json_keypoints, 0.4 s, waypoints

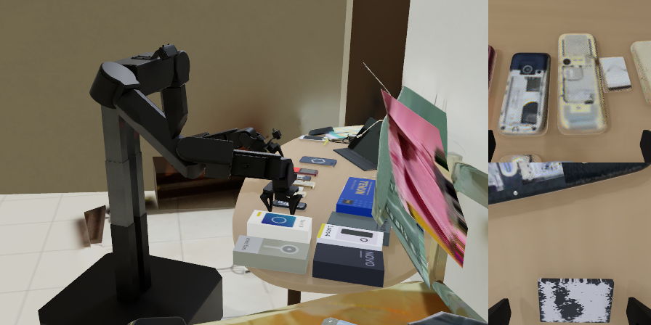R 551 -99 25, 1 11 -99, 99 -15 -1, 78. L 446 219 64, 79 -3 -62, -2 -100 2, 99. Camera 1001 -1659 790, -33 88 -34, 94 35 0
{"right": {"points": [549.9, -112.0, 144.5, 502.6, -91.5, 25.6, 599.2, -106.4, 24.8]}, "left": {"points": [352.1, 222.3, 138.1, 445.2, 159.3, 65.3, 447.8, 278.3, 62.9]}}

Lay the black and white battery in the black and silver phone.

{"right": {"points": [553.6, -123.1, 128.4, 506.2, -102.8, 9.2, 603.9, -119.5, 8.7]}, "left": {"points": [351.0, 224.2, 139.1, 444.1, 161.2, 66.4, 446.8, 280.1, 63.9]}}
